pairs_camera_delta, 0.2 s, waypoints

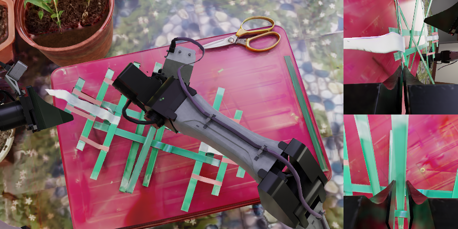R -9 -24 981, 12 -26 96, 96 28 -4, 15. L -240 4 976, 88 -29 39, 39 -5 -92, 2. Camera 1036, 0 -28 -96

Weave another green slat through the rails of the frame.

R: position x=+6 y=+22 z=+18 rotation rx=-4.9 ry=+2.8 rz=-0.9 grip=-15 | L: grip=-2
